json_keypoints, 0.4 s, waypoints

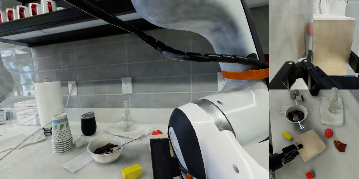R 440 -205 76, 81 50 -30, 26 15 95, 61. Camera -17 -312 333, 88 46 -11, 46 -89 -7
{"arm": {"points": [342.1, -265.3, 112.0, 428.9, -211.0, 37.5, 450.1, -199.3, 114.7]}}

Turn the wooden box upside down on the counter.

{"arm": {"points": [345.3, -271.1, 104.4, 438.3, -216.1, 48.4, 449.1, -209.9, 87.1]}}
